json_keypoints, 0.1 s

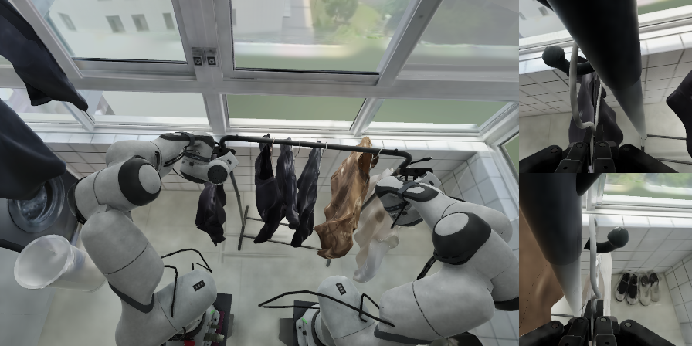R 586 -579 1148, 59 -13 -79, -1 -99 16, 6. L 627 247 1096, 56 17 -81, 3 -98 -18, 5. Camera -2 21 2218, 48 2 -88, 9 -100 2
{"right": {"points": [514.3, -563.4, 1243.4, 585.9, -566.7, 1146.3, 585.5, -592.0, 1150.3]}, "left": {"points": [559.7, 227.1, 1193.5, 627.1, 234.8, 1093.7, 626.4, 259.7, 1098.3]}}

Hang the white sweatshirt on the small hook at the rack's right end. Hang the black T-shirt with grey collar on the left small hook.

{"right": {"points": [516.2, -565.7, 1238.1, 588.2, -564.4, 1140.2, 587.7, -602.3, 1146.8]}, "left": {"points": [563.4, 229.2, 1185.0, 632.1, 231.2, 1084.7, 630.5, 269.7, 1092.0]}}
